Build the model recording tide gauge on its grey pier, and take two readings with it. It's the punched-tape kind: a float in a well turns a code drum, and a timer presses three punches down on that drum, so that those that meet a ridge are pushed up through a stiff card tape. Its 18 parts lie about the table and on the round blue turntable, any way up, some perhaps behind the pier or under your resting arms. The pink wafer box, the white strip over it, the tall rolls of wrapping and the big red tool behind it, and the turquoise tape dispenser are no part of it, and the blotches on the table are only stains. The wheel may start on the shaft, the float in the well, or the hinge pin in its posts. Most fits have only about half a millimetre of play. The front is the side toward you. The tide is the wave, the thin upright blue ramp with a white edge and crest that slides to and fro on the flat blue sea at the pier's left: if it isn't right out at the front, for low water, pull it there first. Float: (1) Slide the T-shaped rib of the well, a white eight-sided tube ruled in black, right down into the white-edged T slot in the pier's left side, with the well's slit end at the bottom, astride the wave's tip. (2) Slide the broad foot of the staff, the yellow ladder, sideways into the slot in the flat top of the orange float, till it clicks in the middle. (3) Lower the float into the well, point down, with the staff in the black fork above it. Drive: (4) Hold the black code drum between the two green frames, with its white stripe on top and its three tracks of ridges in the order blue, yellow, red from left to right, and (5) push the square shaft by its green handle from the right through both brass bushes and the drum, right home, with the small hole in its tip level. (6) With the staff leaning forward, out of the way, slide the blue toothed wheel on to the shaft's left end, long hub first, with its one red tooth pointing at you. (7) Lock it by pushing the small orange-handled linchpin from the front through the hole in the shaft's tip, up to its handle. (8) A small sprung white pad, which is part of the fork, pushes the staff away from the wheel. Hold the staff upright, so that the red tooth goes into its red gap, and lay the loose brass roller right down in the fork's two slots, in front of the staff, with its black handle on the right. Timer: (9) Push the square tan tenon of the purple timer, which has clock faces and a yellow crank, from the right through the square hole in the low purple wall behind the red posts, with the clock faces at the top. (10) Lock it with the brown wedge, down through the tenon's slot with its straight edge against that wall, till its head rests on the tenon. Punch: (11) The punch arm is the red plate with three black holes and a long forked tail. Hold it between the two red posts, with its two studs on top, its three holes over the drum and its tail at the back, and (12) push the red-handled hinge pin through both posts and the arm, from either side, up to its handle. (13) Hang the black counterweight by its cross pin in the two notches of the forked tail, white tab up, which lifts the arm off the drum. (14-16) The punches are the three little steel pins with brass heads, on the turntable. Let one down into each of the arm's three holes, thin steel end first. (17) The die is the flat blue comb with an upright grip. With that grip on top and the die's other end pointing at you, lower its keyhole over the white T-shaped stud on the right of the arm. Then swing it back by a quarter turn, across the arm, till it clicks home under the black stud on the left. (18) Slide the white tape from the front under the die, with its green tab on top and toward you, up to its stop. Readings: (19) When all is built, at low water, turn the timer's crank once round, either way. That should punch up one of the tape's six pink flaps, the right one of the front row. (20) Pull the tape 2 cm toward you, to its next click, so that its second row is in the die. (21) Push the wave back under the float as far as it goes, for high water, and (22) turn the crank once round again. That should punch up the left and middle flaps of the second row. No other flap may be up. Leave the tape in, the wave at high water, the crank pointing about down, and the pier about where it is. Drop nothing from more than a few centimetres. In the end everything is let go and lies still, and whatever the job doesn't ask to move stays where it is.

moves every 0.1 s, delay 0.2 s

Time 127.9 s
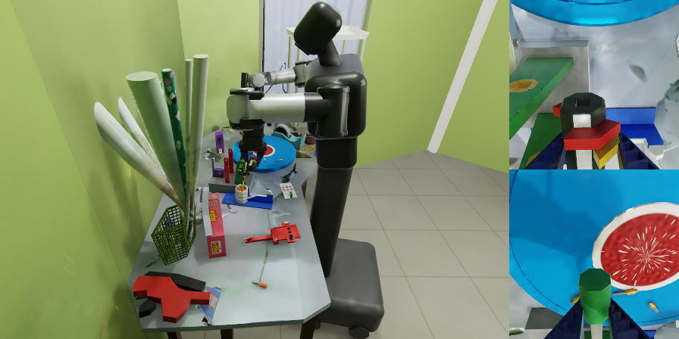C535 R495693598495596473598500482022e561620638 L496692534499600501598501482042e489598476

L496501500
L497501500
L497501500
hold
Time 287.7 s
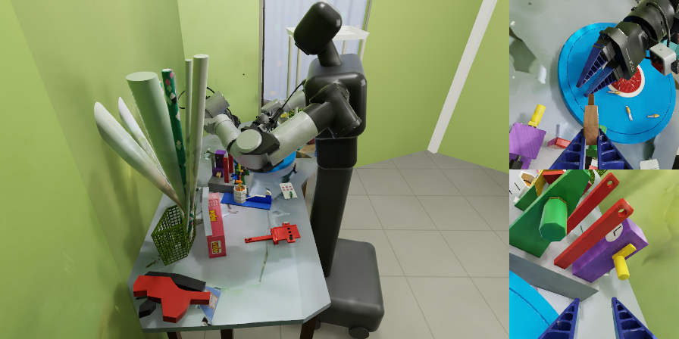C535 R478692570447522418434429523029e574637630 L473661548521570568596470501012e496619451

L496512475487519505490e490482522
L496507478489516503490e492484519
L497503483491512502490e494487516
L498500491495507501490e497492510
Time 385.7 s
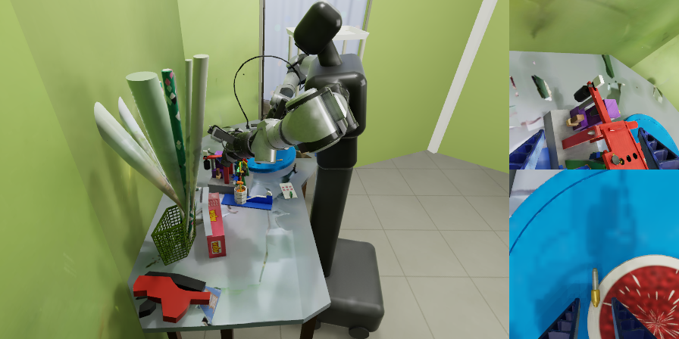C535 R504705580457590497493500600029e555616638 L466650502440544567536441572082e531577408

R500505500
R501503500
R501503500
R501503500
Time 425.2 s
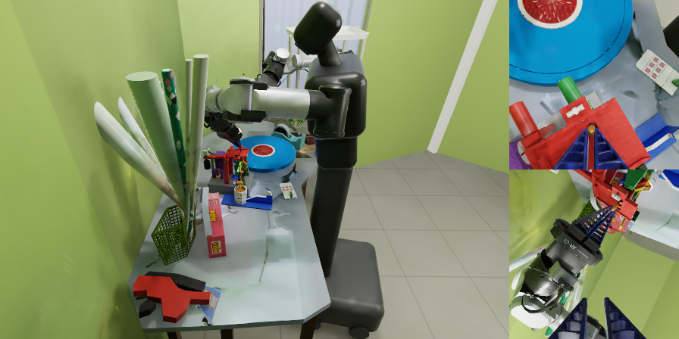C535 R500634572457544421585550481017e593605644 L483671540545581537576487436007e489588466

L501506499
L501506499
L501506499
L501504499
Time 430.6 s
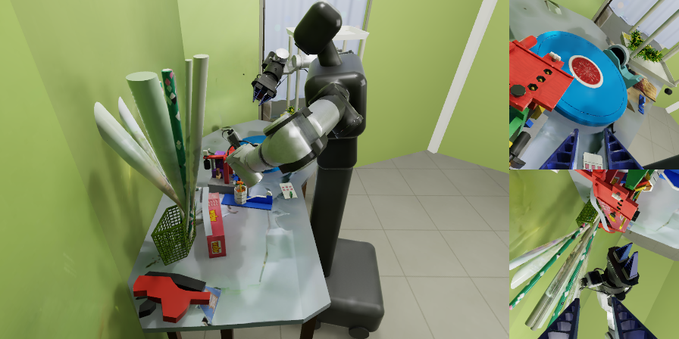C535 R500634572457543421585550481029e593605644 L495662516506531595579440515024e520593411

L490499492503496497500
L491499493502497498500
L490498494502498498500
L489499494502498498500
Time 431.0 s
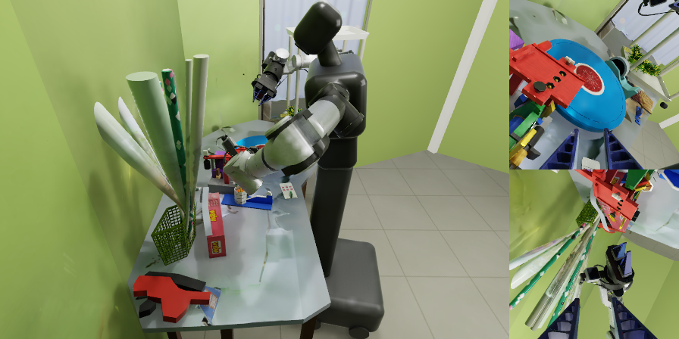C535 R500634572457543421585550481029e593605644 L492662512502527596575435516024e521594411

L490498494502498498500
L491499495502498498500
L491499496
L492499496501499499500
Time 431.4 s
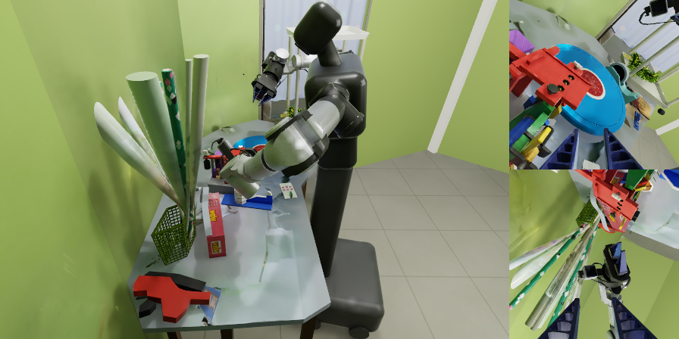C535 R500634572457543421585550481029e593605644 L488661510500524597572433516024e520595411

L493498496501499499500
L493498497502499499500
L494498498
L495499498
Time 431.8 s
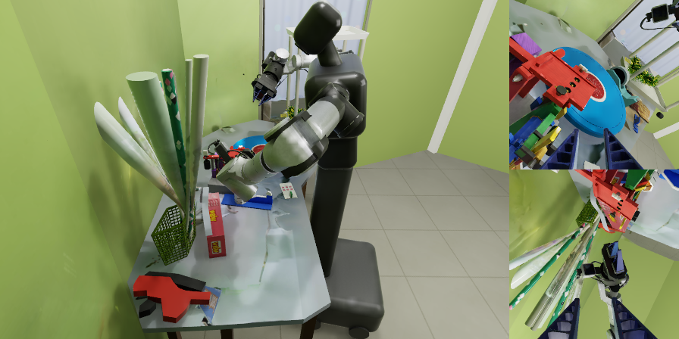C535 R500634572457543421585550481029e593605644 L486661508500522597571431516024e520596411

L495498498
L495498498501499499500
L495499499
L496499499
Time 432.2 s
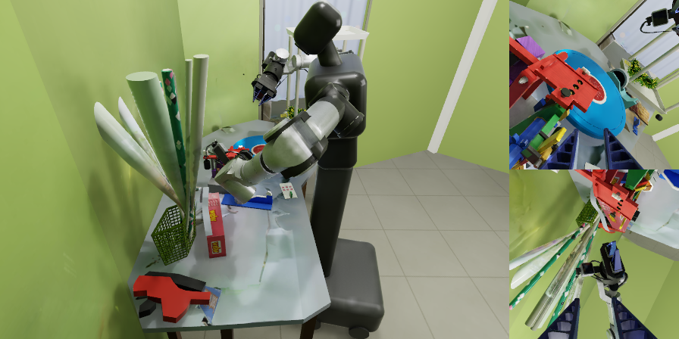C535 R500634572457543421585550481029e593605644 L484661507499522598571431516024e520596411

L496499499
L496498498
L496498499
L496499499
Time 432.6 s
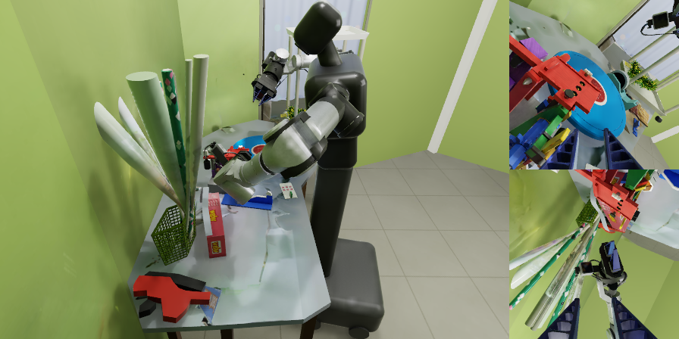C535 R500634572457543421585550481029e593605644 L483661506499521598570430516024e520597412

L496499499
L496499498
L496499498501499499500
L496499499
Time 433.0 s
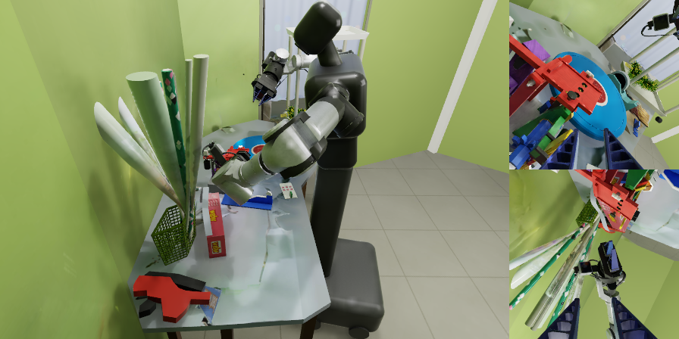C535 R500634572457543421585550481029e593605644 L482661505499521598570430516024e519597412

L497499500
L498499500
hold
hold
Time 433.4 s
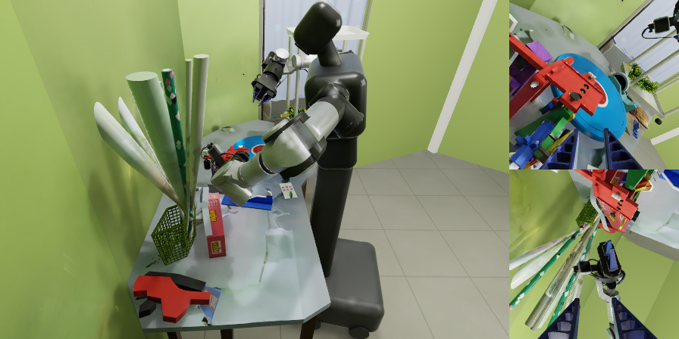C535 R500634572457543421585550481029e593606644 L481661505498521598569430516024e519597412

hold
R502503501e502502499
R509514502502500499500e508506497
R518528504505499498500e516512494
R527539506507499498500e524517490
R533547510509501497500e534518485
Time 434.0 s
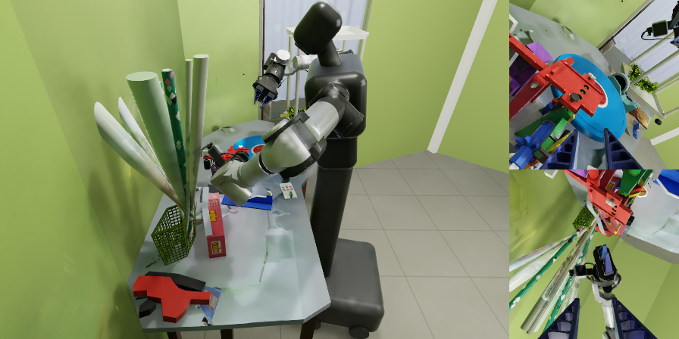C535 R503640573458547423585550484029e597608642 L481660505498521598569430516024e519597412

R540553514511502496500e541517480
R546555518513503495500e545513475
R551555522515504493500e549508470
R555552526516505491500e548502466
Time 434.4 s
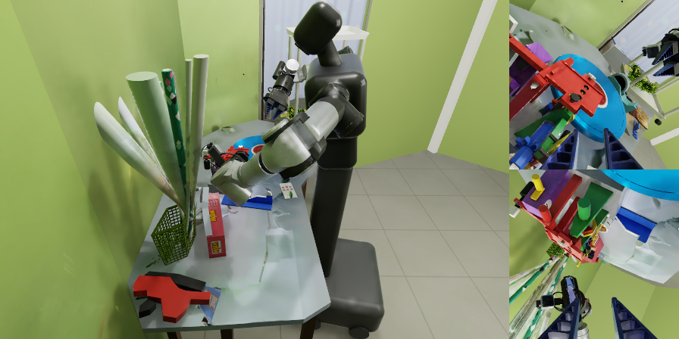C535 R519662579459562433587548491029e611614635 L481660505498521598569430516024e519597412

R558547529517506490500e546496463
R559540531518506489500e543490462
R557531530517505489500e536487464
R551522526514505490500e528486469
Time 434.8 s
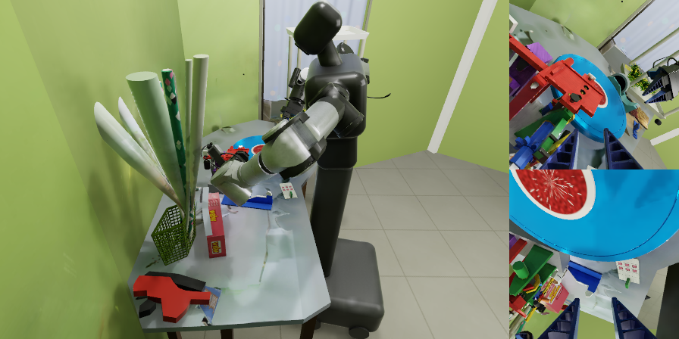C535 R543683591465582455593537496029e629614621 L481660505498521598569430516024e519597412

R540514520510504492500e520487476
R525507512506502495500e511492485
R510502505503501498500e504497494
R502500501
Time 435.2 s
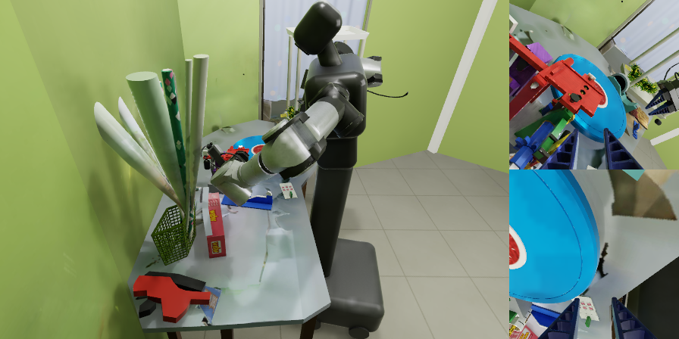C535 R559690600473592470596527497029e638610611 L481660505498521598569430516024e519597412

hold
hold
hold
R503503503501501499500e501501498
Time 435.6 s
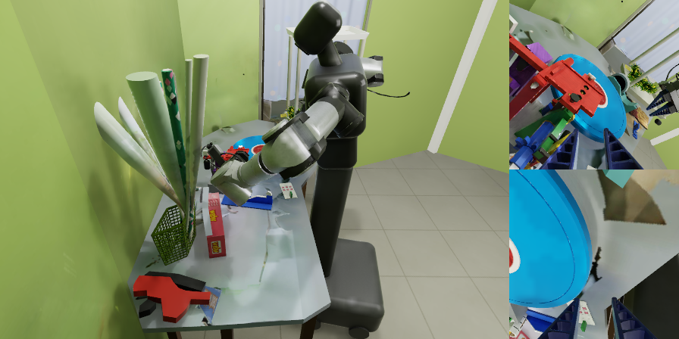C535 R560690600474592471596526497029e639610609 L481660505498521598569430516024e519597412

R510511511504503497500e503504493
R520520519508504494500e505509486
R529527526511506491500e506512481
R534529529513507489500e505514478
R538528528513508488500e505515476
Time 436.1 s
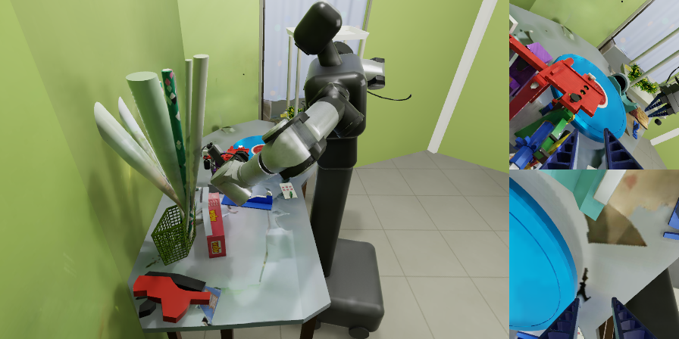C535 R569699610482598487598517494029e641613603 L481660505498521598569430516024e519597412

R538524524512508488500e504514476
R536519519511507489500e503512478
R529514513508505492500e502509482
R519508506504504495500e501506489
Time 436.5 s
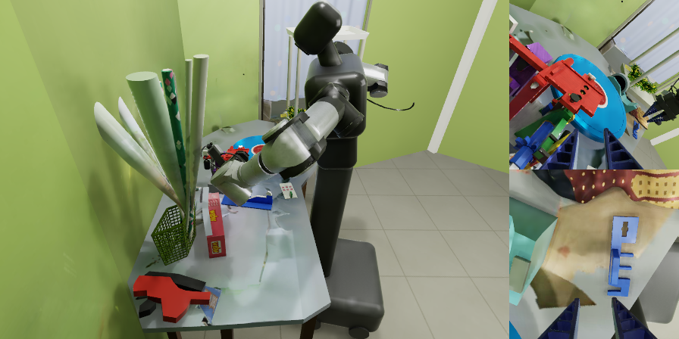C535 R583707620497600505599504487029e642618596 L481660505498521598569430516024e519597412

R509504502501502497500e500503496
R502501500
hold
hold
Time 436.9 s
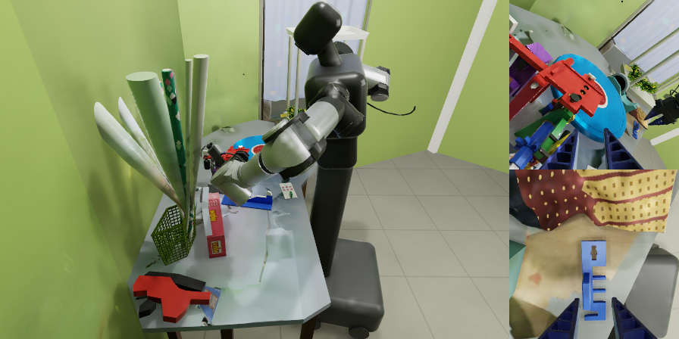C535 R588709621501600509599500484029e643619592 L481660505498521598569430516024e519597412

hold
R497500496497500501500e499500503
R491499489492501502500e497500510
R490498489492501502500e496500512
R495499496496500501500e498500506
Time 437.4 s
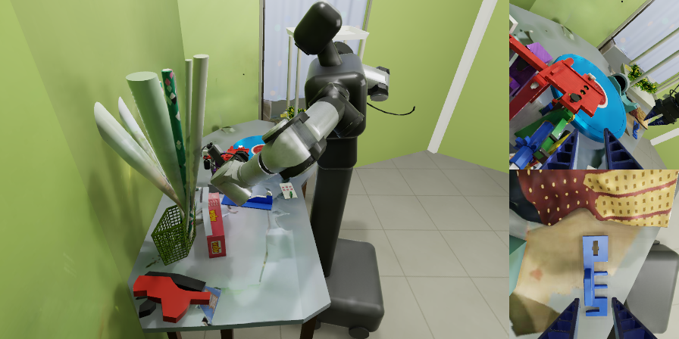C535 R586709619500600503599501483029e642620594 L481660505498521598569430516024e519597412

hold
hold
hold
hold
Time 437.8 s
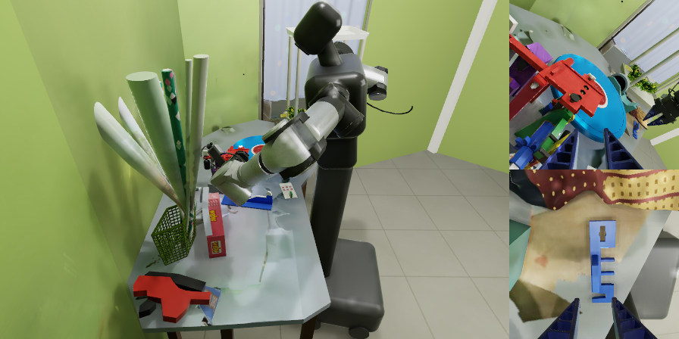C535 R585708618499600499599501483029e641620596 L481660505498521598569430516024e519597412

R500504500
R500509500
R500513500
R500515499
R500511499
R499510499
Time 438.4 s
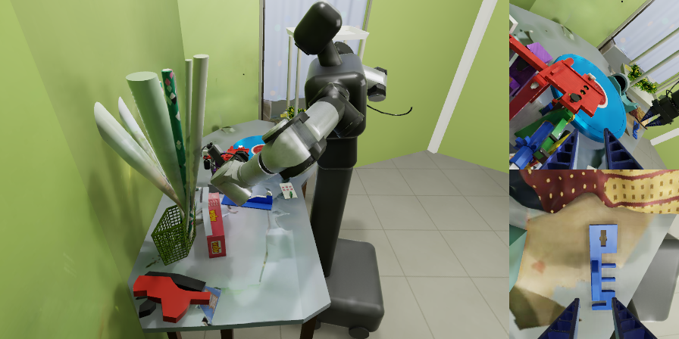C535 R585713618499600499599501483029e641622596 L481660505498521598569430516024e519597412

R499512499
R500509499
R500507499
R500508499
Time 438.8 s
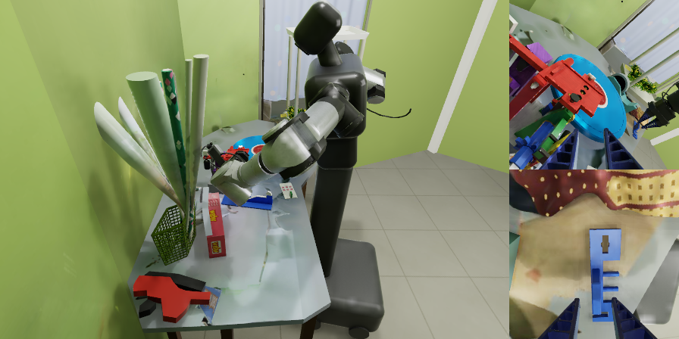C535 R584717618499600499599501483029e640624595 L481660505498521598569430516024e519597412

R500507499
R500506499
R500503500
R500501499
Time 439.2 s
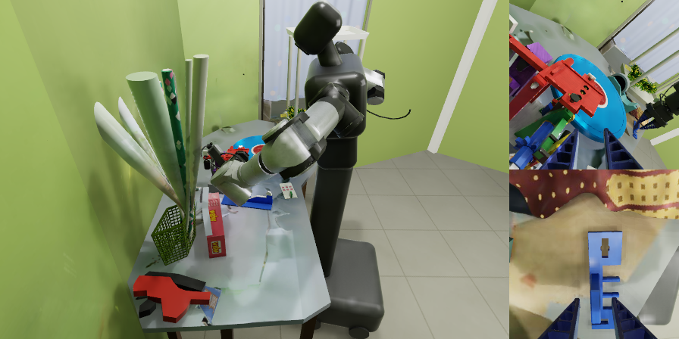C535 R584719618499600499599501483029e639625595 L481660505498521598569430516024e519597412

R500501499500501499470
R500501499500501499470
R499500499500500500485
R500500500500500500493
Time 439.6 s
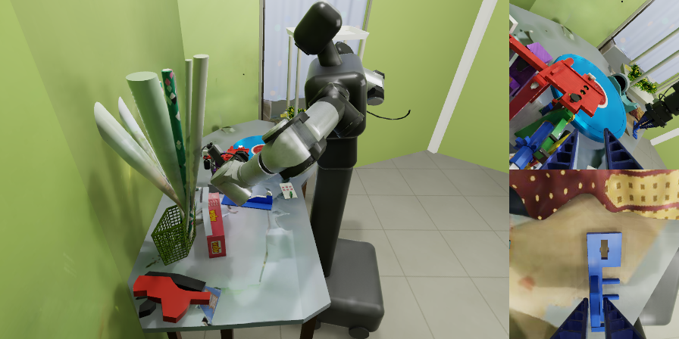C535 R584720618500600499598500482007e639625595 L481660505498521598569430516024e519597412

R500500500500500500493
R500500499500500500493
R500493500
R500486500
R500479501
R500476501
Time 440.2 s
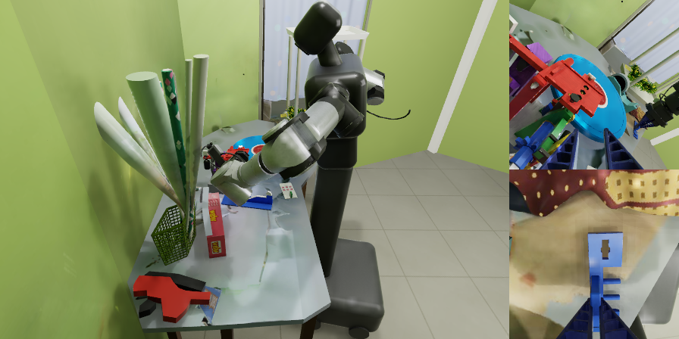C535 R584717618500600499598500482007e639624595 L481660505498521598569430516024e519597412

R500485501
R500495502
hold
hold
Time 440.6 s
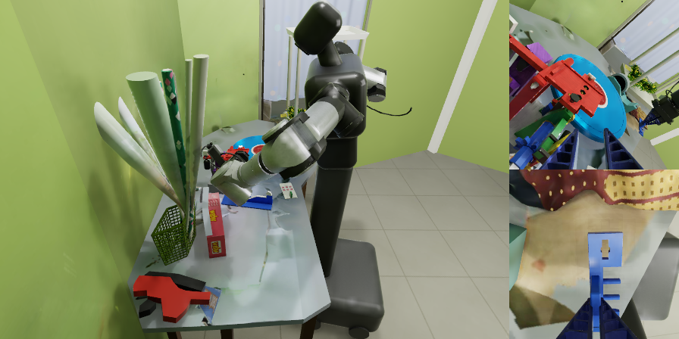C535 R584711618500600499598500482007e640622596 L481660505498521598569430516024e519597412

R498495499499502500493e499500503
R493484495496506498493e496500512
R487472491492509496493e491502522
R484462490491509495493e487503529
R488459490492508493493e485501529
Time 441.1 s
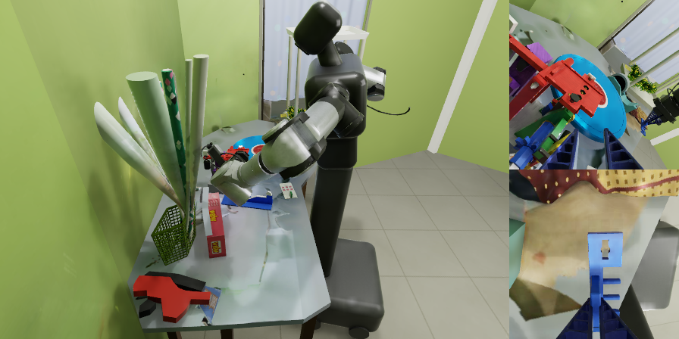C535 R582705614503600491596495474007e639621601 L481660505498521598569430516024e519597412

R493463492495505493493e487500525
R497476497498503496493e491500515
R498490500e496500506
R499498501
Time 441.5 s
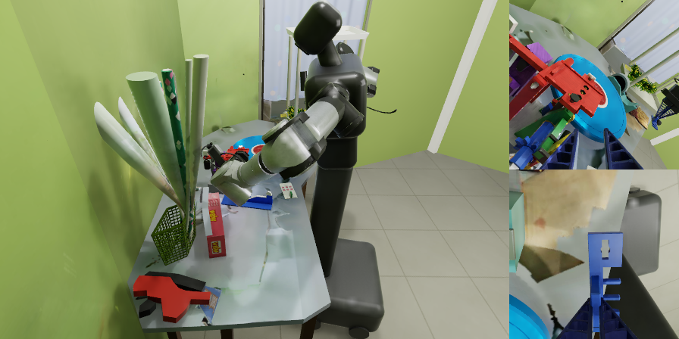C535 R579691611511598482592483466007e634622610 L481660505498521598569430516024e519597412

hold
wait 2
R498500499499499500493e498501502
R493501496498498501493e495504504
R486503492496497503493e492509505
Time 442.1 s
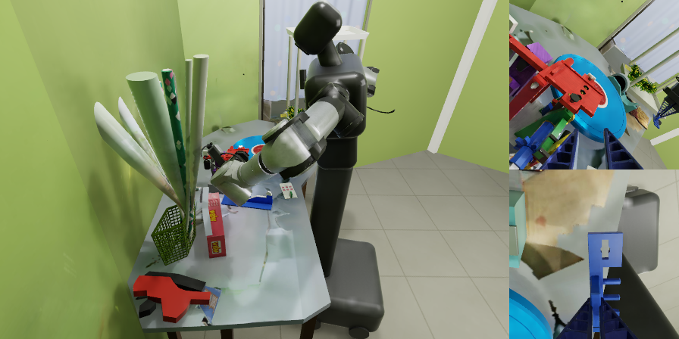C535 R579690611511598482592483466008e633623611 L481660505498521598569430516024e519597412

R478504487494495505493e488513506
R471505483493493506493e484516508
R465505479492492507493e479519510
R461503474490490509493e475521510
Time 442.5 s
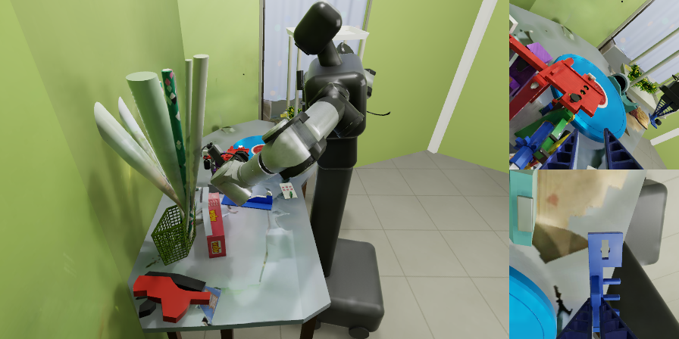C535 R570692606506597475596487474008e628627613 L481660505498521598569430516024e519597412

R458501471489488510493e470521511
R455498468489487509493e465522512
R454495465489485509493e459521513
R455492463490483510493e456518512
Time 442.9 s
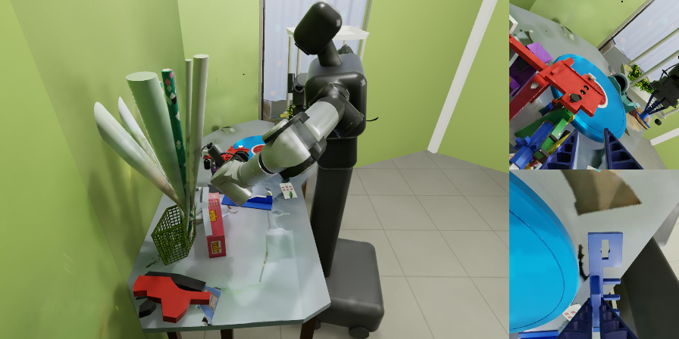C535 R553692594499592461600497491008e616635618 L481660505498521598569430516024e519597412

R456489462490482510493e453515511
R458486461491481510493e449512511
R461484462492480509493e446508510
R465483463494479508493e443503508
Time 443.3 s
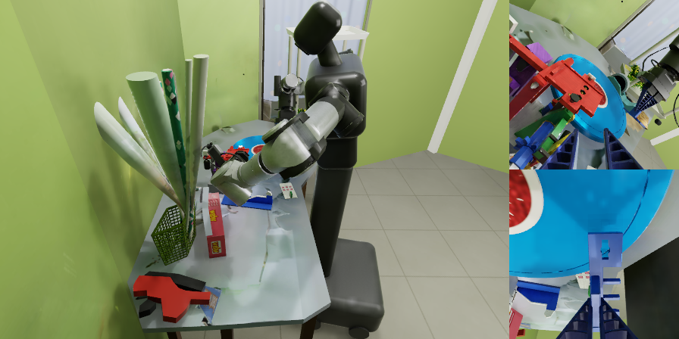C535 R535688578498585448598512516008e597642623 L481660505498521598569430516024e519597412

R468482465495479508493e442498507
R473481467497478508493e443493505
R476482470499479507493e444488503
R478482473500480507493e446483501
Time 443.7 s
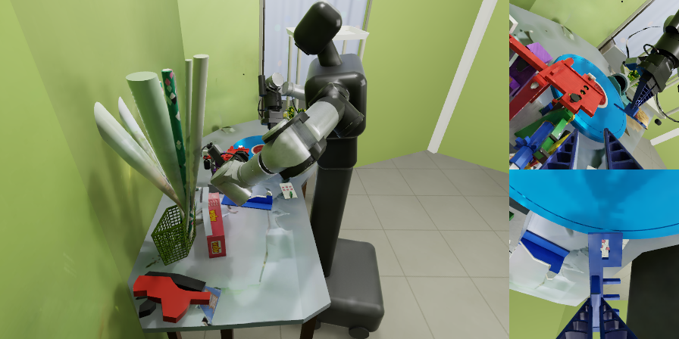C535 R521679561507581442584527547008e571640626 L481660505498521598569430516024e519597412

R481483478502481506493e448479499
R483485482504482506493e451475497
R484486486505483506493e455472496
R485487490506485505493e459470494
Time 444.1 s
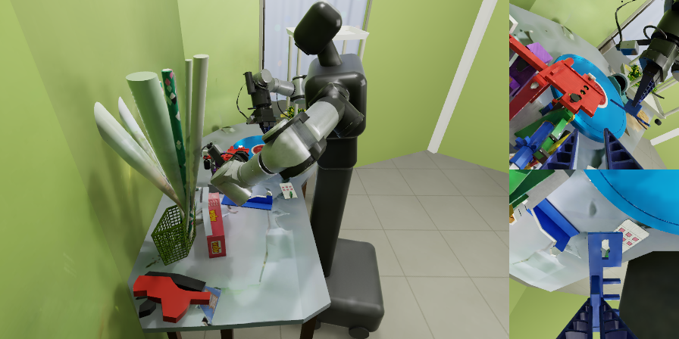C535 R514673553514583446567532567008e553633626 L481660505498521598569430516024e519597412

R485487493507487505493e463468493
R485488495507488505493e467468493
R485489498507490504493e472468492
R486490500507492504493e477470492
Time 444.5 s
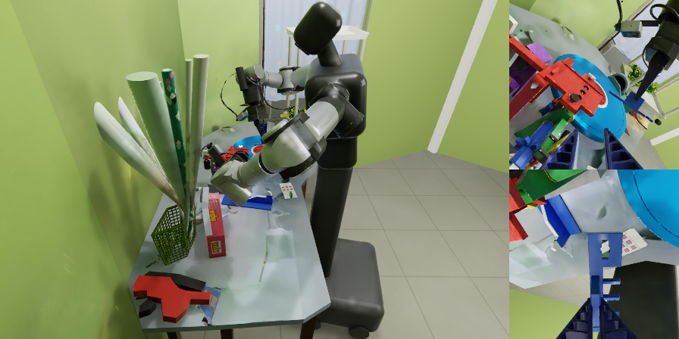C535 R508667549517589457549530582008e537621623 L481660505498521598569430516024e519597412

R487490502507493504493e481472492
R488491502507494504493e485475493
R489492503506496503493e488478494
R492493502504497502493e492483495
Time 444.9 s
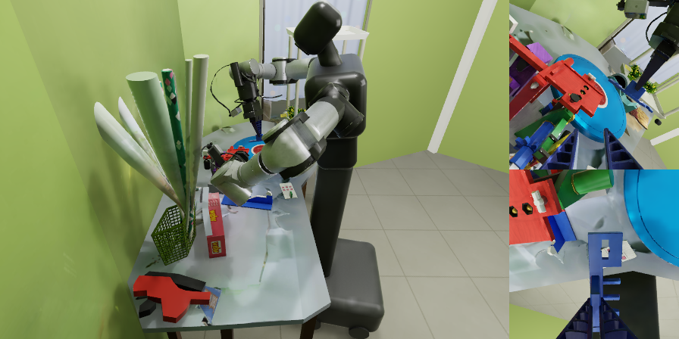C535 R502663550516593468539524589008e529610620 L481660505498521598569430516024e519597412

R493495502503498502493e495488497
R496498502e497493498
Re499497500
hold
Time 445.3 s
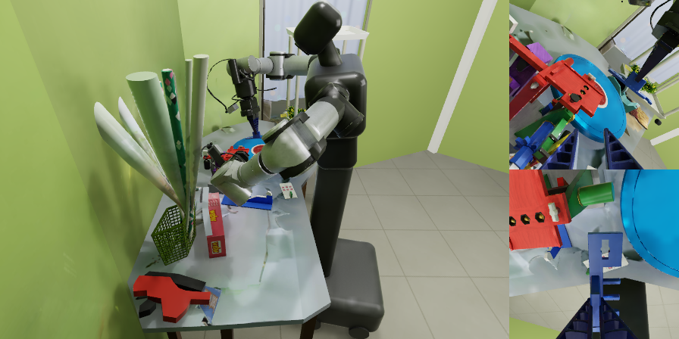C535 R500661550515595473535521591008e526604619 L481660505498521598569430516024e519597412

hold
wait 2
R499501496501498499493e495497494
R496503487503494498493e485490481
R491506478506491497493e475481464
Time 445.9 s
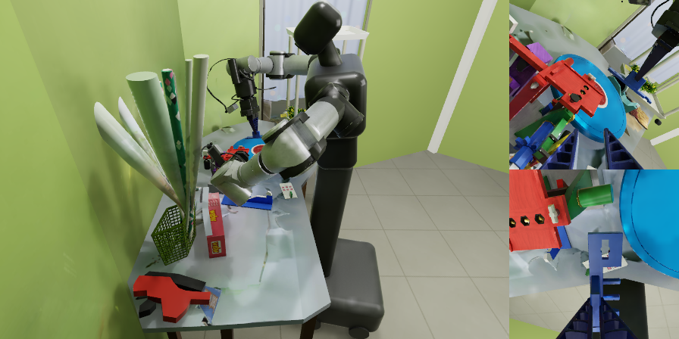C535 R500661550516595473534520592008e524602616 L481660505498521598569430516024e519597412

R486507478510490498493e472473453
R481507484513490500493e476470449
R479505492513492502493e483472454
R484502497510496503493e492481470
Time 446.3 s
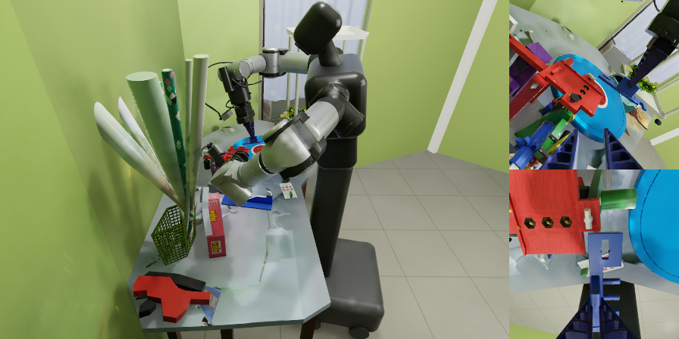C535 R494664541521597491519505598008e515594601 L481660505498521598569430516024e519597412

R492500500505499502493e497492488
hold
hold
hold
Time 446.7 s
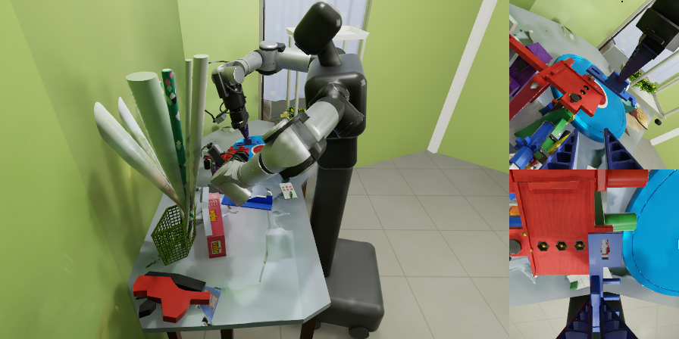C535 R491664541519598497517500599008e513589593 L481660505498521598569430516024e519597412

hold
R501502500500501501493
R501503499500501502493
R502503500500500503493
R502503500499501503493
R502504500
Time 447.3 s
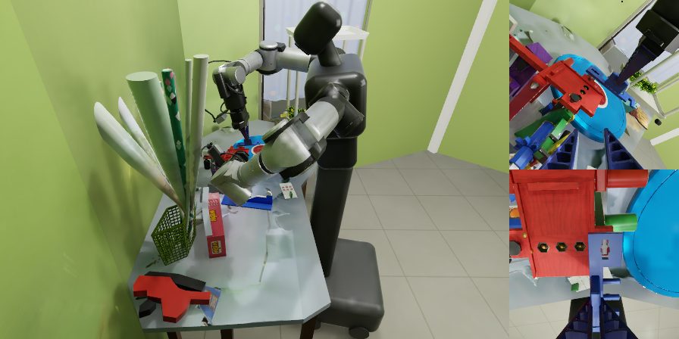C535 R491665541516599497518500598008e513589594 L481660505498521598569430516024e519597412

R501504500
R501504500e500497498
R501505500e500497498
R501503501
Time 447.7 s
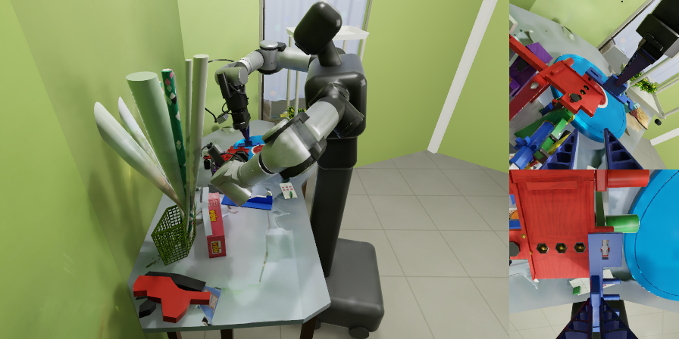C535 R491666540515599496519501598008e513589595 L481660505498521598569430516024e519597412

R501504500
R501505500
R501504500
R501504500
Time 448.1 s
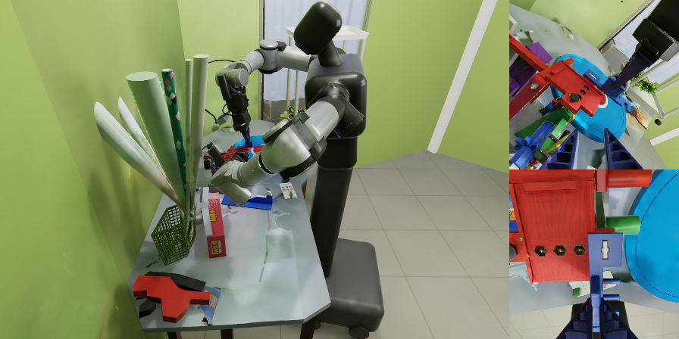C535 R492667541515599496519501598008e513588595 L481660505498521598569430516024e519597412

R501505499
R501505500
R501503500
R501503500
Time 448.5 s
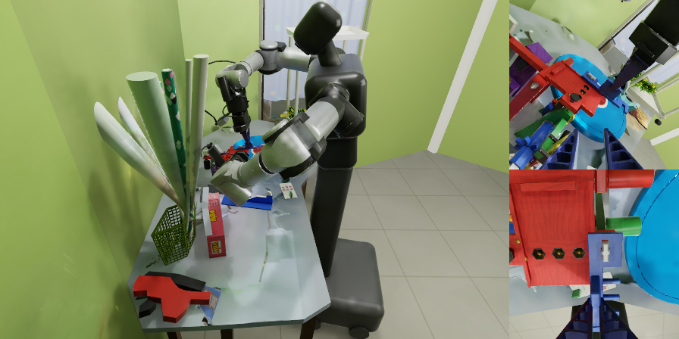C535 R492668540515599496519501598008e513589595 L481660505498521598569430516024e519597412

R501502500
R501502500
R501502500
R501502500
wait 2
R500502499501502499493
R499502498502505499493
R498501497502508499493
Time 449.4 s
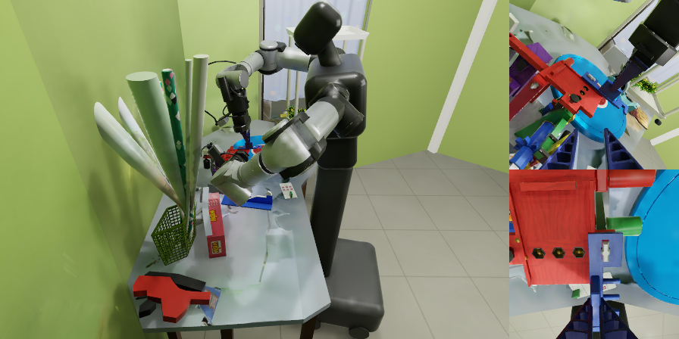C535 R492669540515599496519501598008e513589595 L481660505498521598569430516024e519597412

R497501497501509500493
R497501497501510500493
R497501498501510500493
R498501499501505500493
